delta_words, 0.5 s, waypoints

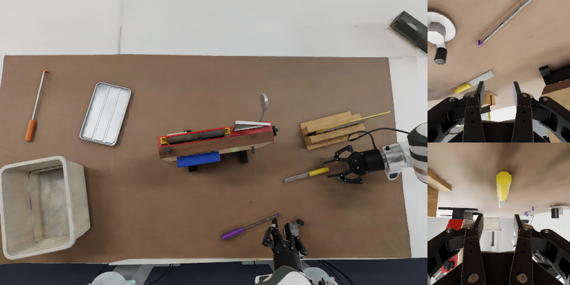R 443 822 13, -85 48 -20, 24 2 -97, 47. L 238 759 -168, 14 76 64, -92 -13 36, 44. Camera 885, 2 99 13, 100 -3 0

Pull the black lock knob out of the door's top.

R up 5 near 6 tipnear 1 ccw 1 open 1 L left 143 up 81 away 72 tipaway 34 ccw 19 tipright 7 open 1
